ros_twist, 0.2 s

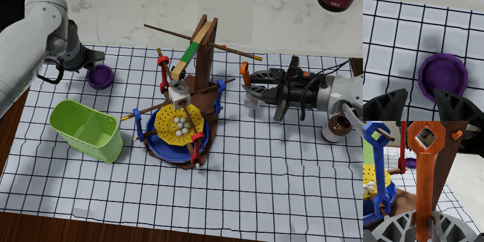R 496 -139 149, 32 86 -39, 95 -27 17, 14. L 556 286 69, 26 4 -97, 14 -99 0, 28. Camera 88 -12 806, 42 3 -91, 8 -100 0

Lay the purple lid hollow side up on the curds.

right_twist: {linear: {x: 0.032, y: 0.025, z: -0.002}, angular: {x: 0.01, y: 0.20, z: -0.07}}
right_gripper: {position: 0.000}
left_twist: {linear: {x: -0.002, y: -0.008, z: -0.003}, angular: {x: -0.03, y: 0.00, z: 0.01}}
left_gripper: {position: 0.027}
